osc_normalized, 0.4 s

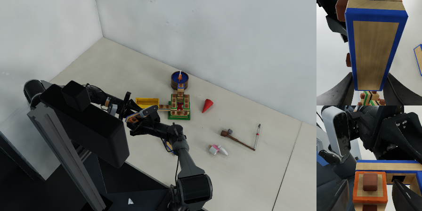R 120 11 254, 2 92 -39, 90 -19 -40, 48. L 184 33 229, 24 -94 -24, -35 14 -92, 31. Camera -346 -411 1176, 51 33 -79, 53 -85 -1

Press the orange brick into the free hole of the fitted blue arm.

[0.033, -0.285, 0.127, -0.020, 0.073, -0.072, -0.01, 0.000, 0.000, 0.000, 0.000, 0.000, 0.000, 1.00]
